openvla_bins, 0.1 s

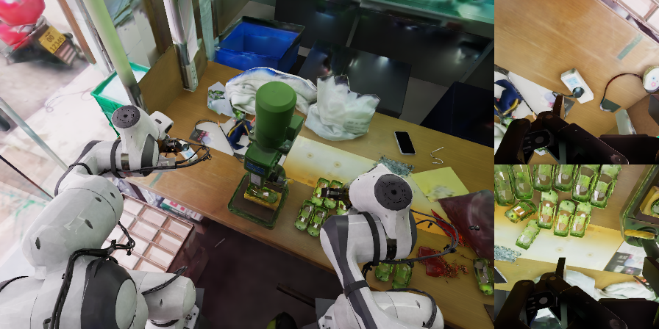R 291 98 858, 5 14 99, -99 -12 7, 81. L -302 -35 1012, -3 24 97, -99 14 -6, 88. Camera 1138, 1 -54 -84

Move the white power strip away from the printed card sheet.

117 130 129 127 129 129 234 127 125 139 125 126 123 255
